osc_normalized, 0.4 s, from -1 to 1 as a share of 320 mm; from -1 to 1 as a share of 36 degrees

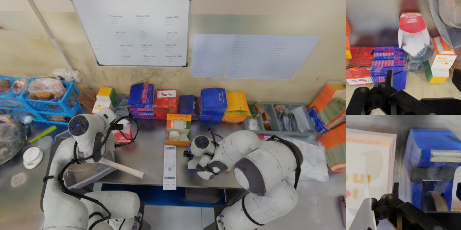R 351 -90 54, 19 1 -98, -4 100 0, 84. L 352 364 398, 51 3 -86, -1 100 3, 88. Camera -141 23 1230, 57 3 -82, 4 -100 -1

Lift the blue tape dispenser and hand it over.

[0.000, 0.001, 0.001, 0.000, 0.000, 0.000, -0.90, 0.000, 0.000, 0.000, 0.000, 0.000, 0.000, -1.00]
